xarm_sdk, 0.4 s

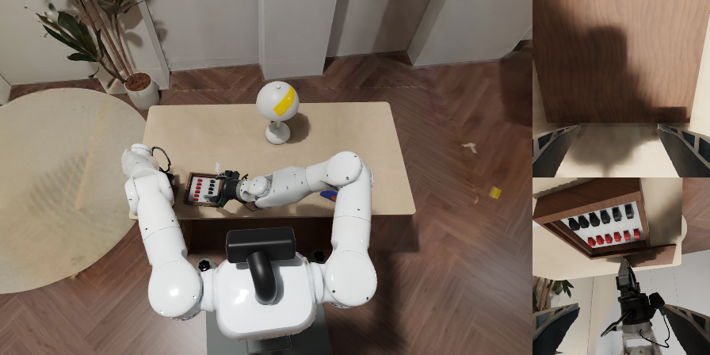R 433 176 145, 39 77 -50, -89 45 0, 83. L 532 405 18, 14 -3 -99, 17 99 -1, 70. Camera -133 0 1251, 47 -3 -88, -6 -100 0
right.set_servo_cartesian([433.3, 175.8, 144.6, -179.9, 60.0, -116.5])
right.set_gripper_position(835)
left.set_servo_cartesian([531.7, 405.1, 18.0, -179.6, 8.5, 170.5])
left.set_gripper_position(704)

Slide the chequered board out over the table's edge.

right.set_servo_cartesian([433.2, 175.8, 144.6, -179.9, 60.0, -116.5])
right.set_gripper_position(842)
left.set_servo_cartesian([509.0, 410.5, 10.7, -179.8, 8.8, 173.7])
left.set_gripper_position(698)
